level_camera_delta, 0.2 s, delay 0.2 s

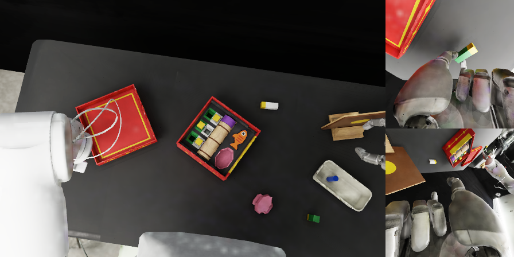R 408 791 124, -59 77 26, -41 0 -91, 47, tips -54 -66 198, -51 -124 198, -26 -77 96, -8 -80 90, 10 -87 79. L -396 983 96, 6 99 -11, -89 1 -45, 15, tips -44 84 191, -43 107 192, -25 79 99, -6 81 93, 14 87 84. Camera 1030, 0 98 19, 100 0 0

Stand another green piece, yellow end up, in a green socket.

R500500500500500500501t500499500i500500500r500500500 L500477501500500500485
